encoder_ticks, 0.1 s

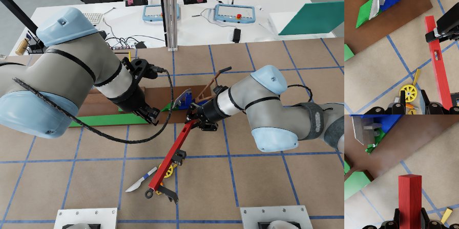R joints 93 -87 125 -130 -56 39, 420 -66 151, -3 56 -83, -58 -69 -44, 30. L joints -103 -88 -106 -79 73 18, 396 68 259, -13 -29 -95, -49 -81 31, 23. Camera 219 -14 696, 41 3 -91, -2 -100 -5
3108,1059,3470,570,1405,2489,30,878,1047,843,1146,2876,2255,23

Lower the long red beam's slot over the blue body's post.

3093,1054,3487,544,1446,2610,0,878,1047,843,1146,2876,2255,23
